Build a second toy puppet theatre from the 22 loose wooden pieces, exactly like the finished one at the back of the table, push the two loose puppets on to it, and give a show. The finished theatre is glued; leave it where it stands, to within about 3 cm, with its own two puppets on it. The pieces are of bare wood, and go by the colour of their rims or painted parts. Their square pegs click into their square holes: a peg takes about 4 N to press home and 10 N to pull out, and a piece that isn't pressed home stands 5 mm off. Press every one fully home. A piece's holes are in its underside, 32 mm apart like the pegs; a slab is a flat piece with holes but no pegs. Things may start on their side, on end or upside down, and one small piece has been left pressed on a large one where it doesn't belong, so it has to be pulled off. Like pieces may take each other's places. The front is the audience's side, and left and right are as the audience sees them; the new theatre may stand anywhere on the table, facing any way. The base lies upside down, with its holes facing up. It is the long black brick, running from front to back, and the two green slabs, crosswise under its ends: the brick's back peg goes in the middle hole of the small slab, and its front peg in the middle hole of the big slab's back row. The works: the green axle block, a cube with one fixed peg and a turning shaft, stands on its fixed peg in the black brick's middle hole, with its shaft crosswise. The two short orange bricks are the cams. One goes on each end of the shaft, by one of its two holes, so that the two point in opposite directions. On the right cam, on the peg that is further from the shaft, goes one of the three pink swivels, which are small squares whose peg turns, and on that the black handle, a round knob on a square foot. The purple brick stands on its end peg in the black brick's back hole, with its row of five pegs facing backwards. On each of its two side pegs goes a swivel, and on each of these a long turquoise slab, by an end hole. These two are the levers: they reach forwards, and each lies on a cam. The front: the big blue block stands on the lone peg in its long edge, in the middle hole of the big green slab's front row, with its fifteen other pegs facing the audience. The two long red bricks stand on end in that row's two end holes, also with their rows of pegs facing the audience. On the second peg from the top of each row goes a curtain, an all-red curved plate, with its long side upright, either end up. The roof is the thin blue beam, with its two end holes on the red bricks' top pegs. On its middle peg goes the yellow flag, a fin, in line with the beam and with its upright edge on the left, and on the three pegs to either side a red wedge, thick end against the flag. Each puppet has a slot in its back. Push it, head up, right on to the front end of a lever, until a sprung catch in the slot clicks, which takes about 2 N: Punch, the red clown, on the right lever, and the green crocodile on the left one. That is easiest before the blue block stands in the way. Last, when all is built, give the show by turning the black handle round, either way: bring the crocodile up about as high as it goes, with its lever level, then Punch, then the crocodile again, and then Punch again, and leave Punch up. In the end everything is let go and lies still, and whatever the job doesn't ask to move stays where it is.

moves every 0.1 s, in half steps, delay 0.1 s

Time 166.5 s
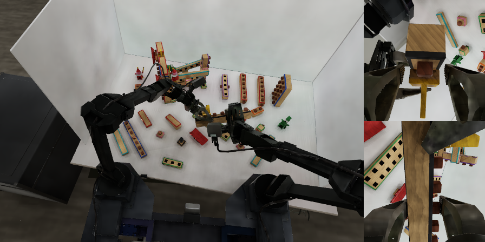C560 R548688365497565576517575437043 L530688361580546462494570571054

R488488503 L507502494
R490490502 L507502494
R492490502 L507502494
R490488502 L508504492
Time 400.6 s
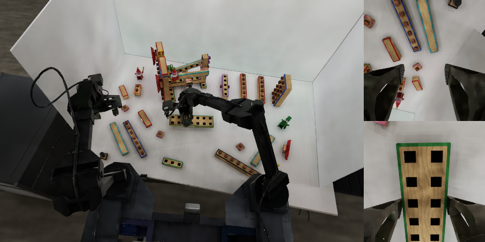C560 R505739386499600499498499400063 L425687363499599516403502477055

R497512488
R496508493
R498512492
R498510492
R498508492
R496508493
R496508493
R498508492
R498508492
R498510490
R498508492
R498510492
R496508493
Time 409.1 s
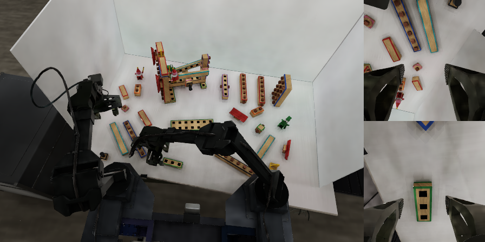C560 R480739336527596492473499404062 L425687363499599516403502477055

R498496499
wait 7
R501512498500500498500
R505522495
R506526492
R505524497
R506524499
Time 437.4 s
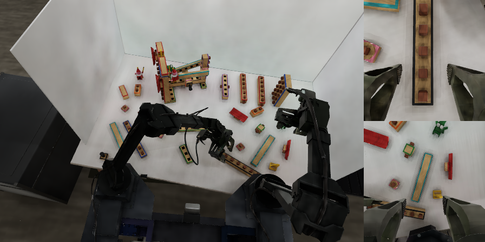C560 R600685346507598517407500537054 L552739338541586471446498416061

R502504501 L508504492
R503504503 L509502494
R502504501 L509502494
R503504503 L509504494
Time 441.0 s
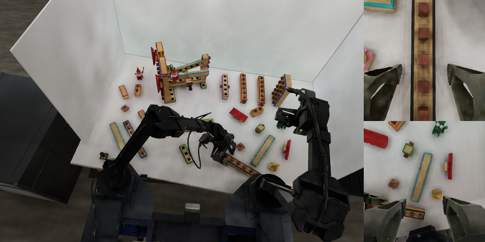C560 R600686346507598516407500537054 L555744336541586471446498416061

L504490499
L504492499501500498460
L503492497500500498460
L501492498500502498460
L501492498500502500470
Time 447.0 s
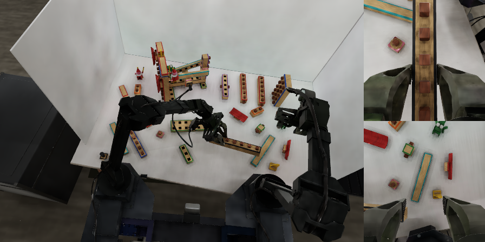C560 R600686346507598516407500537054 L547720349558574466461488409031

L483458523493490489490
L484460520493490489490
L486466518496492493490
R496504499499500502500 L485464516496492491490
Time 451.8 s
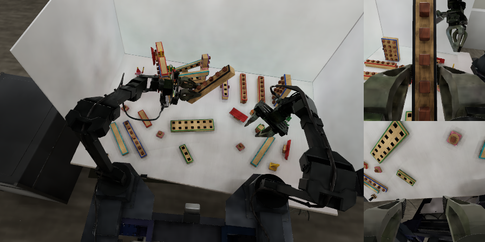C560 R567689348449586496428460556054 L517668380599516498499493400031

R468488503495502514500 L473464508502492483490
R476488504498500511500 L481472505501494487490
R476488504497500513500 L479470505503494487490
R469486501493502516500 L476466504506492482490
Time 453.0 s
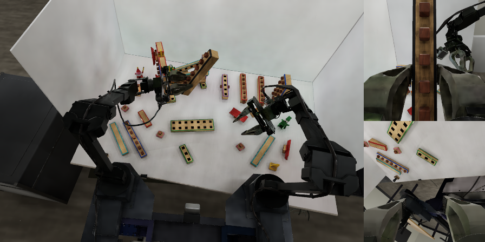C560 R553685349428569488443452566054 L509658382599488505505502400031

R476484502495500514500 L499506494498502484490
R473482500495500514500 L506514488498504484490
R472478502493500516500 L511520485498506482490
R472478502493500516500 L516520480498510482490
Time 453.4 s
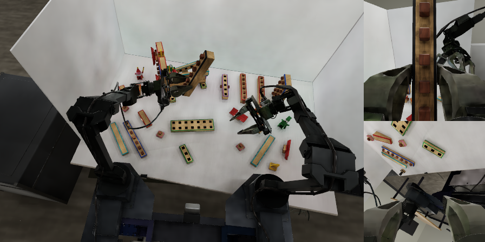C560 R550683349423562486448451570054 L509659382598479503504503400031

R472478502493500516500 L518520479498510482490
R476480502495500514500 L512516483497506486490
R478480503495500514500 L510516483497504486490
R476478504495502514500 L507520484498502484490
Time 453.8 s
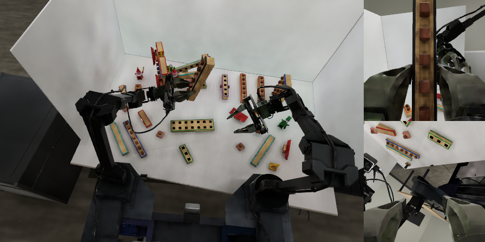C560 R546681349418555484453450573054 L512663379596472498499503400031

R474476504493502516500 L508522482498504482490
R474476502493500516500 L508524482495504481490
R474476502493500516500 L510524479495504481490
R478478503495500514500 L506518482496502484490
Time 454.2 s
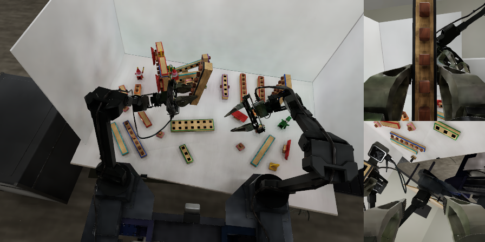C560 R543678350414548483458451576054 L514667376593463496497503400031

R476474504493500516500 L504518483496500484490
R474470504490500521500 L502522483496498484490
R471468507489502523500 L504524481498500484490
R472470504490500521500 L502520483497500486490
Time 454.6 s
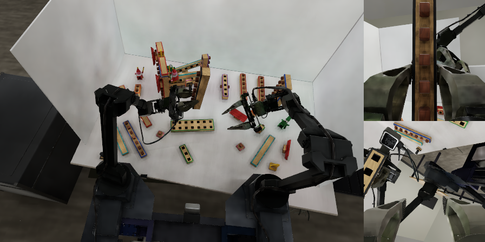C560 R540676351410539482464452580054 L516671374589455496497503400031

R473468506492502520500 L500510490496500491490
R473464508490500521500 L497502495497500495490
R473464508487502524500 L495500495
R477468505490500521500 L495498497
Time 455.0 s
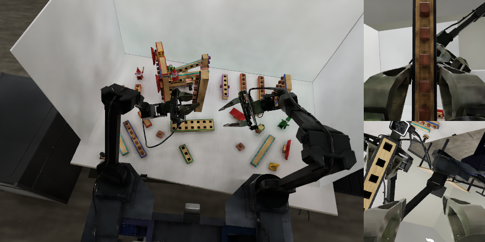C560 R536672353405527481471455584054 L517673373588452496497503400031

R479468505490500521500 L495498497
R478464509489502523500 L495498497
R476460510489502525500 L495496495
R481466506492500518500 L497498495
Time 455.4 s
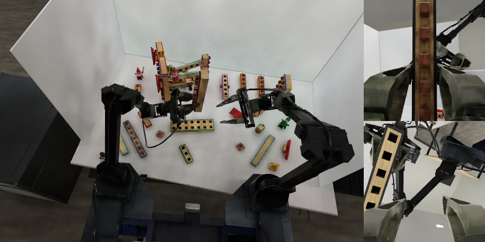C560 R533668355403514482478458588054 L517673373588452496497503400031

R483466508490500521500 L495498495
R482464510489502523500 L497498495
R480460513487502526500 L495496495
R485470508492500520500 L495498497
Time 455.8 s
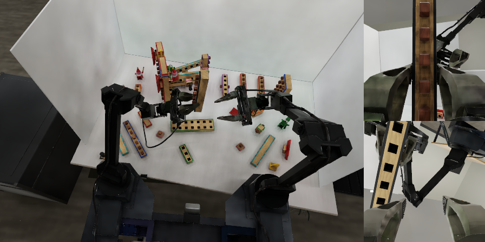C560 R531664357401502483484464592054 L517673373588452496497503400031

R488468509492500520500 L495498497
R489464513489502523500 L497498495
R487460515487502526500 L495498495
R490468509494500520500 L495498495
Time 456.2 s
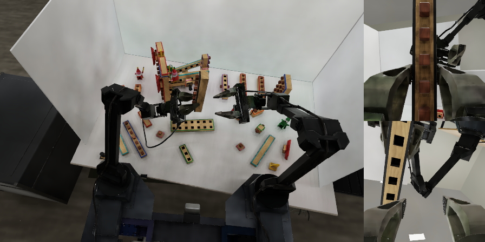C560 R529660360402489486490469595054 L517673373588452496497503400031

R493470512494502520500 L495498497
R493466514489502523500 L495500497
R494462518487502526500 L495498495
R496462519488502527500 L495498497
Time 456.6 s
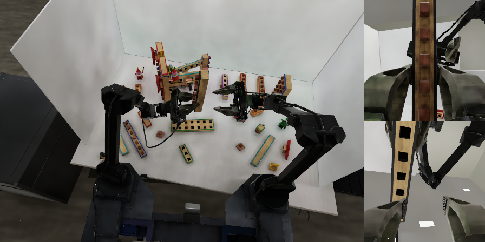C560 R528657363403477489495476597054 L517673373588452496497503400031

R496464519488504527500 L495498497
R498466519490504527500 L497498495
R498472511492502520500 L497498495
R500476508494500518500 L495498497
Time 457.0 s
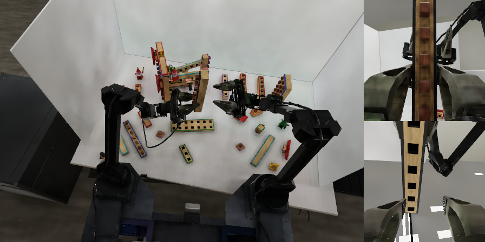C560 R528654367407463495501484599054 L517673373588452496497503400031

R501476512494502518500 L497498497
R498476511494502518500 L495498495
R498474511496502517500 L495498495
R500476508496500517500 L495496495
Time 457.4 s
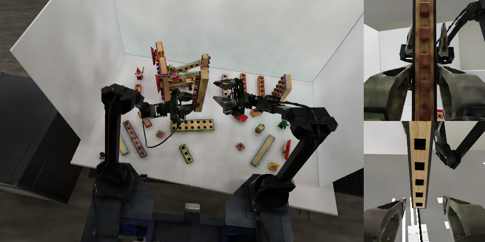C560 R529652370411455499504490599054 L517673373588452496497503400031

R497478503499500513500 L497498495
R493478496500500508500 L497498497
R488478494501498506500 L495496495
R489478496 L495498497
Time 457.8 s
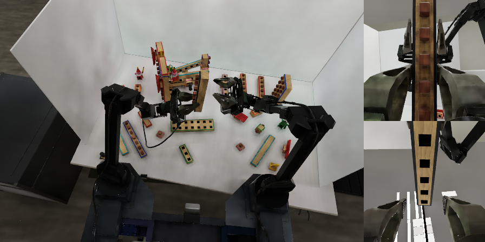C560 R528650372413450501506493600054 L517673373588452496497503400031

R488478493 L495498495
R490478492 L497496495
R490476494503500505500 L497498495
R488474493503500505500 L495496497
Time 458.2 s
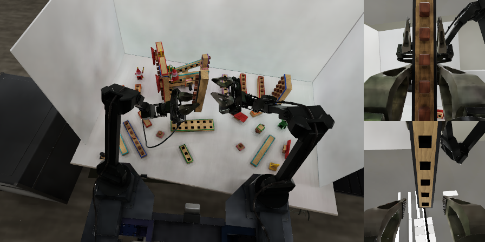C560 R527650372414450502506494600054 L517673373587452496497503400031

R488474491505498505500 L495496495
R489472488505498505500 L497498495
R489472490505498503500 L495496495
R490470492505498503500 L495500495
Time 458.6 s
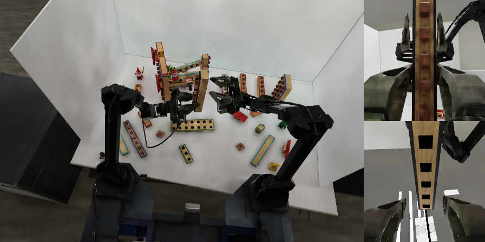C560 R525649373414449503506495600054 L517673373587452496497503400031

R491472490507498504500 L495498495
R495476489507500504500 L495498497
R497476488507498504500 L495496495
R497478488507498503500 L497496495
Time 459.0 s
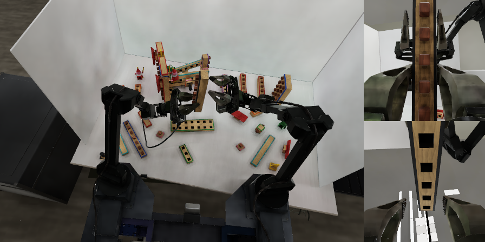C560 R524648373414449503506496600054 L517673373587452496497503400031

R497478488507498503500 L495496497
R500478492507500504500 L495498497
R500478490507500503500 L495498495
R497480488507498503500 L495498495
R499478488507498503500 L495498495
R500478490507498503500 L495498497
R500478490507498503500 L495498495
R500480490505498503500 L495498497
R500478490505500505500 L497498497
R499478488507498504500 L495496495
R499478488507498503500 L495496495
R497482488505498503500 L495498495
R499480488507498503500 L497500495
R499478488507498504500 L495498495
R497482488505498503500 L495496497
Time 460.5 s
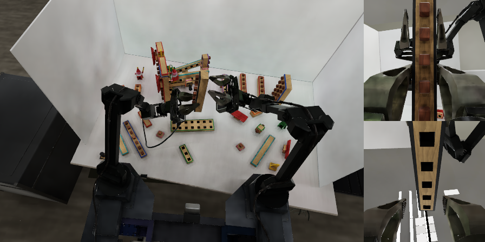C560 R524648373414449502506495600054 L516673372587452496497503400031

R500478490505500503500 L497500497
R497480488505498503500 L497498497
R499478488507498504500 L498496499
R499480488507498504500 L497498497
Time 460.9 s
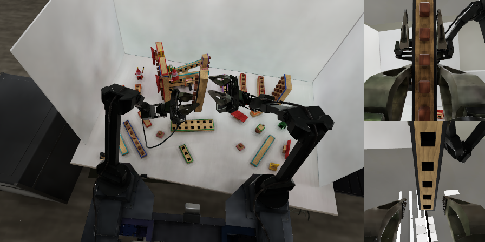C560 R524648373414449503506495600054 L516673372587451496497503400031

R499480488505498503500 L497500497
R499480488505498503500 L497498497
R497480488505498503500 L497498497
R495478487503492505500 L497500497
R495476487500486508500 L497496497
R494472485500482510500 L497498497
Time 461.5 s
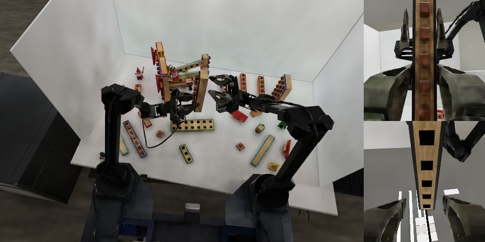C560 R524647373414448501504496600054 L516673372587451496497502400031

R494472485500480510500 L497498497
R484466485504486507500 L497500497
R476460487507494504500 L499498496
R470462486507496503500
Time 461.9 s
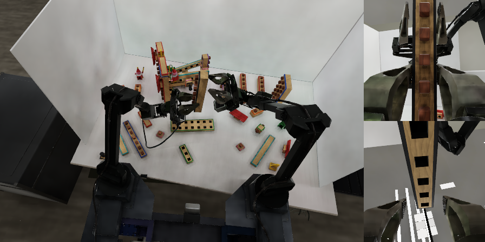C560 R522645372416445495496498600054 L516673372587451496497502400031

R470458486507498504500 L497498497
R476460487507498504500 L497498497
R480464486507498503500 L497498497
R491468488507500504500 L499496496
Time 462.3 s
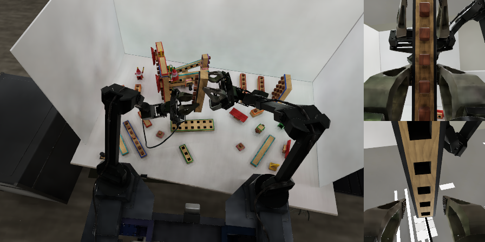C560 R518643372416446495495497600054 L516673372587451496497502400031

R495472487507498504500 L497498497
R499474488505498505500
R501476487505498505500 L497498497
R499476488507498504500 L497498497
R499478488507498503500 L497498497
R499476488507498504500 L497498497
R501476487507498504500 L497498497
R501476487505498505500 L497496497
R499476488505498505500 L497498497
R501476487505498505500 L497498497
R499478486507498503500 L497496497
R499478486507498503500 L499496496
R501476485505498505500 L497498497
R501478487505498505500 L498498499
R499478488505498505500 L497498497
R501476485505498505500 L497498497
R501476485507498504500
R501478487507500503500 L497498497
R501476487507498504500 L497498497
R501478485505498505500 L497496497
R499478486505498505500 L497498497
R499478486505498503500 L497498497
R499478486505498503500
R501478487507498503500 L497498497
R501478485505498505500
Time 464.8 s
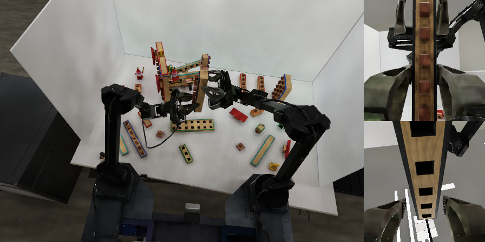C560 R517642372416446495496497600054 L516673372587451496497502400031

R501476487507498504460
R501476487507498504460
R500474484507498504460
R502478489505500505468
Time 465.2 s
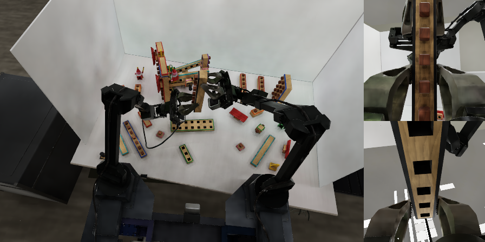C560 R517642372416446494495497600032 L516673372587451497498502400031

R501476487505498505468
R502478489505498503468
R501478487505500505490
R501478487505498505490
R504478489505500505490
R501476487505498505490
R502478489505500505490
R504478489505500505490
R502476489505500505490
R502478489505500505490
R501478487505498505490
R502478489505498503490
R502478489505500503490
R501480487505500503490
R501478487505498505490
R501478487505498505490
R502478489505500505490
R502478489505498505490
R504478489505500505490
R501480487505498505490
R502478489505498505490
R501478487505498505490
R502478489505500505490
R502480489505498505490
R501478487505498505490
R502480491505500503490
R504478489505500505490
R501478487505498505490 L501500498500500500525
R502480489505498505490 L500500500500500500525
R502480489505500505490 L500502500500500500520
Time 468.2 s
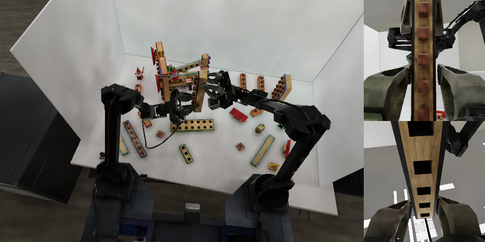C560 R517641372416446494495497600032 L516673371587451496497502400043

R502478489505498505490 L498504509
R502480491 L498504509
R502480489505500503490 L499502513
R504480489505500505490 L498504511
R502480489505500505490 L498504511498494500500
R502478489505498505490 L498502511
R502478489505498505490 L486498511500494500500
R502480489505498503490 L474496512500492500500
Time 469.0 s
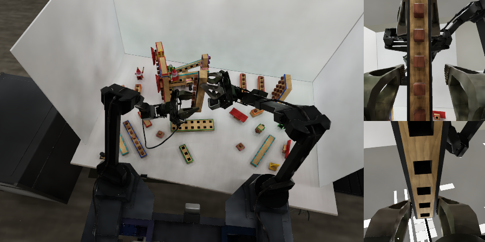C560 R517641372416446494495497600032 L516673370587451494495503400054

R502480489505498505490 L466494512502492500500
R502480489505500505490 L460494515502490500500
R501478487505498505490 L465494516501490498500
R502478489505498505490 L471496509504488499507
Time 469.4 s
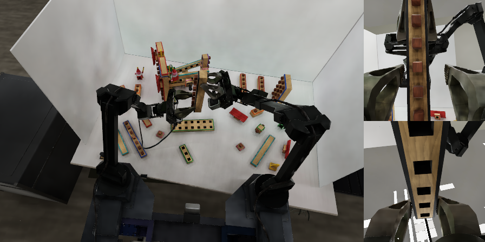C560 R517641372416446494495497600032 L512671370587451494496505400054

R504478489505500505490 L473492498508488500507
R502478489505500505490 L470488495510486500500
R502480491505500505490 L469490497512484499500
R501480487505498503490 L471492499510486498500
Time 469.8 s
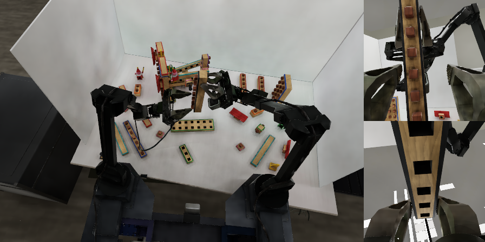C560 R517641372416446494495497600032 L508669368587451494500511401061

R502478489505498505490 L472490496510486498500
R501480487505498505490 L472490494510484500500
R504478489505500505490 L472490494510484500500
R502480491 L472490494510484500500
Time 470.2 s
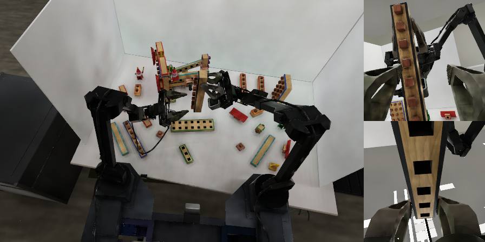C560 R517641372416446494495497600032 L505666364587450495506519402061

R502480489505498505490 L471492492510484498500
R502480489505498505490 L477494499508486498500
R502482489 L479498499508486498500
R502480491505500503490 L478498495508484500500
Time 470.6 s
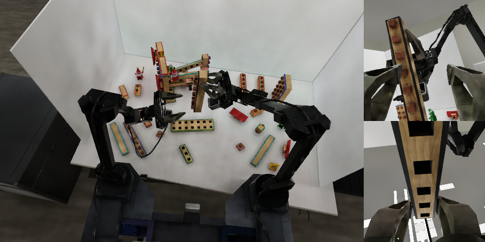C560 R517641372416446494495497600032 L501664361586450496511527404061

R502480489505500503490 L475496491510484500500
R502480489505500503490 L475494489510484500500
R502478489505498505490 L475492489512482499500
R503480487505498505490 L478496495508486498500
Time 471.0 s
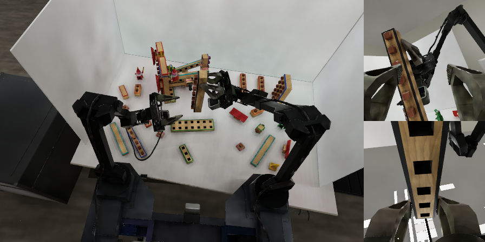C560 R517642372416446495495497600032 L498661357586449496516535408061

R503478487505498505490 L481498496508486498500
R504478489505500505490 L482500492508484500500
R502478489505500505490 L479496490510482500500
R502480489505498505490 L479496489510482500500
